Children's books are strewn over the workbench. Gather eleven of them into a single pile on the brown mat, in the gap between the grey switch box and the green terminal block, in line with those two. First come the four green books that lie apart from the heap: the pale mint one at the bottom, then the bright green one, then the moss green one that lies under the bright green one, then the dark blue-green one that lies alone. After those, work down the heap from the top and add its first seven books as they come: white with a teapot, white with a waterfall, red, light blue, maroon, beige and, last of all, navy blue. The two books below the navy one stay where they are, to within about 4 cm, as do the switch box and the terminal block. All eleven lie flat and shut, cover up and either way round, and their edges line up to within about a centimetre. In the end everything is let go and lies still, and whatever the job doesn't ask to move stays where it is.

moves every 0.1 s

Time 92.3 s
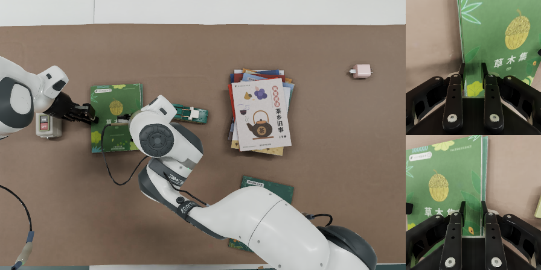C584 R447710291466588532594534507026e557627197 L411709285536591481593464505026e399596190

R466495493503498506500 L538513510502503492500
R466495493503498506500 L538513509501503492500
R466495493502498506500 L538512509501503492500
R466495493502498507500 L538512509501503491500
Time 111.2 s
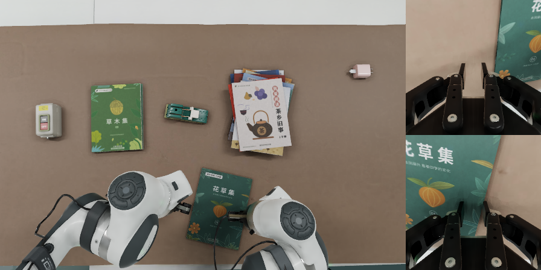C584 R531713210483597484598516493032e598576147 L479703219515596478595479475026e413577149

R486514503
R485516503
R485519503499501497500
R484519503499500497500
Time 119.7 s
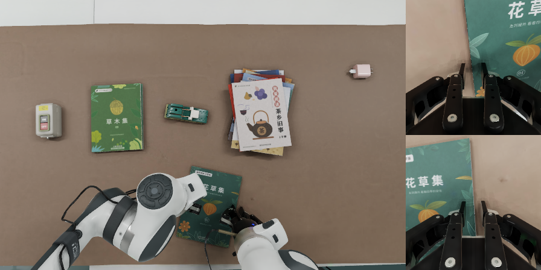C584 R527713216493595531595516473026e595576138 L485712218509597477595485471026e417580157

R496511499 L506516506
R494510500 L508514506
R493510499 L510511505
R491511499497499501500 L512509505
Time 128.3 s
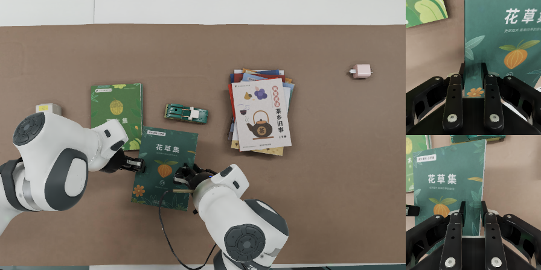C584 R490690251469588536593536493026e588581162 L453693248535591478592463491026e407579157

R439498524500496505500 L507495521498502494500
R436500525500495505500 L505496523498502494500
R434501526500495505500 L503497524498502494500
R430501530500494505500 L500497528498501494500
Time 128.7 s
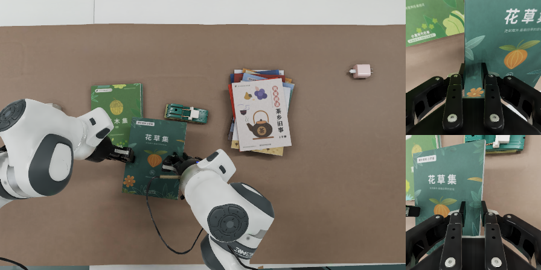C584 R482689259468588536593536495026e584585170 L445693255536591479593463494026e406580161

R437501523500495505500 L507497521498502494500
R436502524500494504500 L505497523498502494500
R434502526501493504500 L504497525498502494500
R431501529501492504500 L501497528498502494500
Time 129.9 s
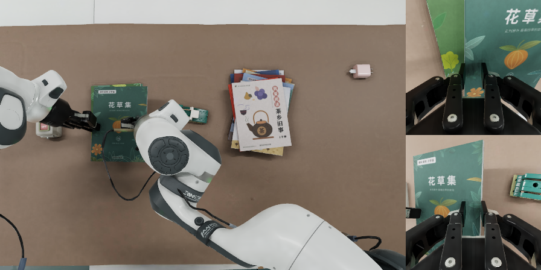C584 R455691286466587534593536503026e567609192 L418695278537591483593463503026e401588179

R443513512501493504500 L514506520499503493500
R446515508501494505500 L517508517498503493500
R450515504501494505500 L520508514498503493500
R453514500501494505500 L523508511499504493500
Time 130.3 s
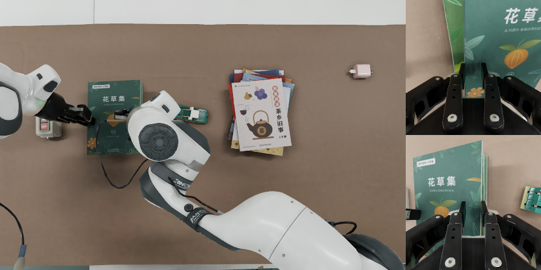C584 R450694291465587534593536504026e562618195 L413698283537591483593463504026e400591183

R456512496501494504500 L526506509499504493500
R458511493501494504500 L529505506499504492500
R460511490501494504500 L530504505499504492500
R461511488501494504500 L531505505500504492500
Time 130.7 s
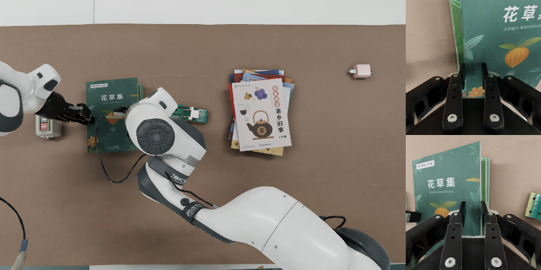C584 R448697294465587535593536504026e560623197 L412701283537591482593463505026e400592185

R462510486500494504500 L532504505500504492500
R463510485500495505500 L533504505500504492500
R464510484500495505500 L533504506500504493500
R464508483500495505500 L533502506501504493500
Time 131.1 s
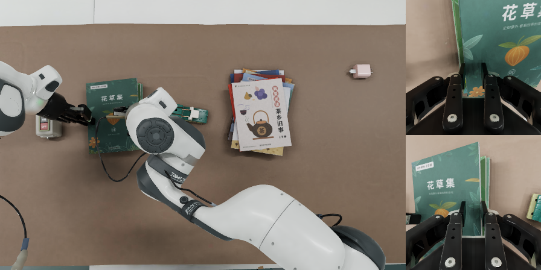C584 R448699294465587534593535505026e560624197 L412703283537591481593463505026e400593186

R464506484501495505500 L533500507501503493500
R464504484501495505500 L533499507501503493500
R464503484501495505500 L533498507501503493500
R464503484501495505500 L533498507501503493500
R464503484501495505500 L533498507501503493500
R464503484501495505500 L533498507501503493500
R464503484501495505500 L533498507501503493500
R464503484501495505500 L533498507501503493500
R464504484500495505500 L533498507501503493500
R464506484501495505500 L533499508501503493500
R465508484501495505500 L533500508501503493500
R465513484501495505500 L533502510501503493500
R465518484501495505500 L533504511501503493500
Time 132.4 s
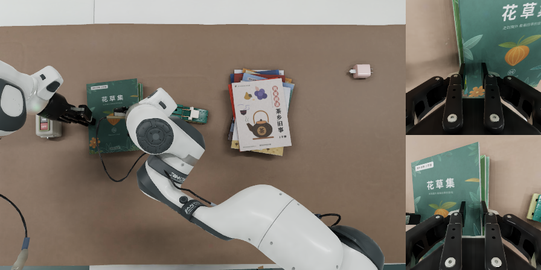C584 R448700294466587534594535505026e559625197 L412704283537591481593463505026e400594187

R465521484501495505500 L533507512502503493500
R465522483501495505500 L533508512502503493500
R465517483501495505500 L533506511502503493500
R465514483501495505500 L533506511502503493500
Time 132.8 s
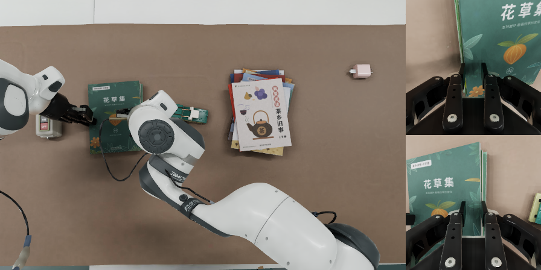C584 R448705294466588534594535505026e559627198 L411706283537591480593463505026e400595188

R465512484501495506500 L534507511502503492500
R465508484501495506500 L534506511502503493500
R465508484501495506500 L534507510502503493500
R465508484501495506500 L534508510502503492500
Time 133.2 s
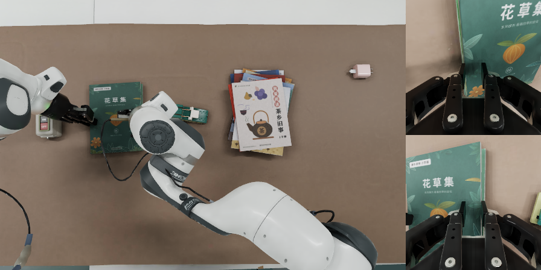C584 R448708294466588534594535505026e559628198 L411707283537591480593463504026e400595189

R465507484501495506500 L534507510503503492500
R465506485501495506500 L534506510503502492500
R465504485502495505500 L534504510502502492500
R465503485502495505500 L534504510502502492500
R465503485502495505500 L534504510502502492500
R465503485501495506500 L534504510502502492500
R465503485501495506500 L534504510502502492500
R465503485501495506500 L534504510502502492500
R465503485501495506500 L534504510502502492500
R465503485501495506500 L534504510502502492500
R476506489501497501500 L523505510503503498500
R486509492501499497500 L511507510503503503500
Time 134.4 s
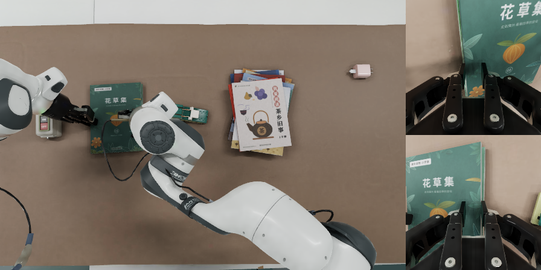C584 R448709294466588534594534505026e558629198 L411708284536591480593464503026e400596189

R497510496500500492500 L499508509504504508500
R508512499499502488500 L488508508503504512500
R508503500499502490500 L489499506503502510500
R508494503500502492500 L490490503502501507500
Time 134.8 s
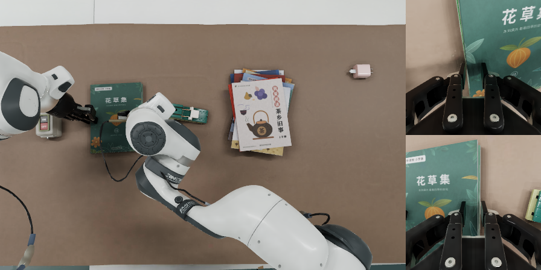C584 R449709293473590534596528504026e556629197 L411709285528594481596471499026e401596189

R512484503500501494500 L500478502502499503500
R518477501500501493500 L509470500502498500500
R530475498499501492500 L522469498502497499500
R540474496498501491500 L532471496501497498500
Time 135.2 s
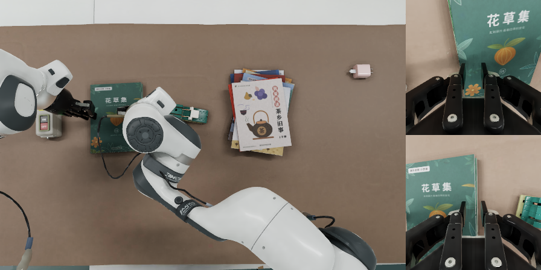C584 R453701296476590535597525502026e557626196 L414701288526595485596473500026e402593186

R537483494498500492500 L529480495501498497500
R544492492497500492500 L535490494501497496500
R549500490497499493500 L539497493501496496500
R550505489497499493500 L539501494502496496500
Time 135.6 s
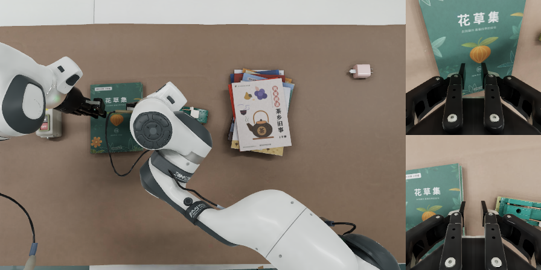C584 R463696297481592535598521499026e562618195 L424696288528595487596472501026e405591183

R553505489497498494500 L543502496503496497500
R554503489497497496500 L546502496504495497500
R555503489498496497500 L547502496504495497500
R556503489497496498500 L548501496505495497500
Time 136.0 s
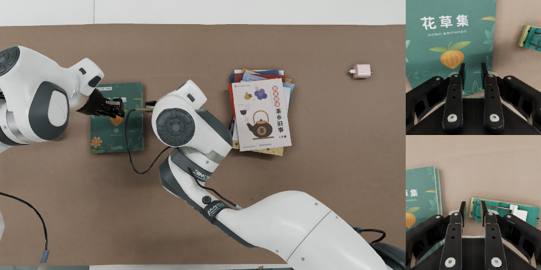C584 R476696298484592535598518498026e568610194 L438696288529595491596471503026e408590182

R556503487497496498500 L548501496505495498500
R555503485496496499500 L548501496504495498500
R540503485497496499500 L533502496503495498500
R539502484496496500500 L532502496503496498500
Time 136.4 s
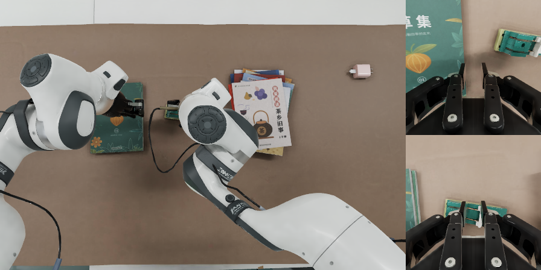C584 R490696298485593534599516499026e575603192 L451696288529596496596471504026e411590181

R539502485496496500500 L533502497503495498500
R544502486496496501500 L540502498504495498500
R535502487497496501500 L531502497503496498500
R537502487497496501500 L534503497503496499500
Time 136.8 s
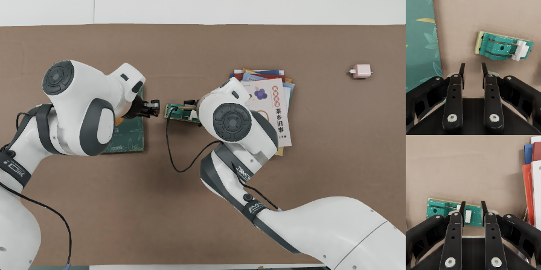C584 R502696298485593533599516499026e581598189 L463695289530595500595470506026e414590180

R539501486497496501500 L534504498503496499500
R544501486497496501500 L540504500504495499500
R534501488497496501500 L529506500503497500500
R536500488497496501500 L531507501503497500500
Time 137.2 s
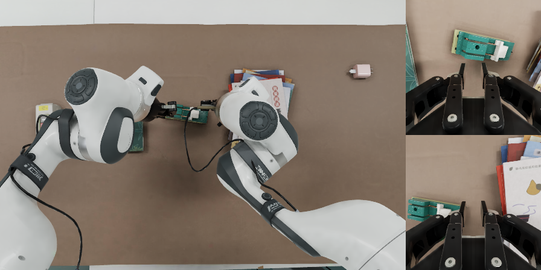C584 R514696298485594532599516500026e586594187 L475694288531595504595469509026e418590179

R537500487497496501500 L532509503503496501500
R542501488497496501500 L538510505504496501500
R533501488498497501500 L529510505503497501500
R535500489498497501500 L533510507503497501500
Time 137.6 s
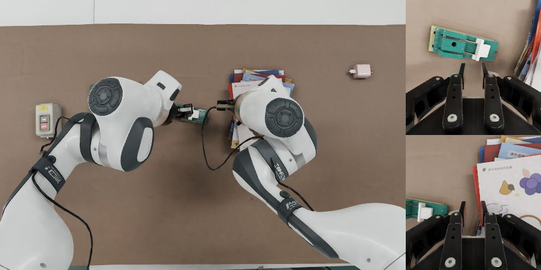C584 R525696298485594530599515500026e590591185 L486694287531595508594468510026e421591179

R537500488497497501500 L534509509503497501500
R542500488497496501500 L541508511504496502500
R548499489497496501500 L547509511504496502500
R549499489498496501500 L550509511505496502500
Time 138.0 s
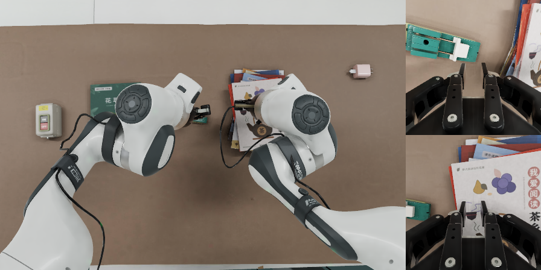C584 R537696298485595529599515501026e594588182 L498693287529595512594469513026e425593180

R548499489498497502500 L548510512504496502500
R546500489498497502500 L546511513504496503500
R545501489498497502500 L544512514504495505500
R539501489499497501500 L539512514504496505500
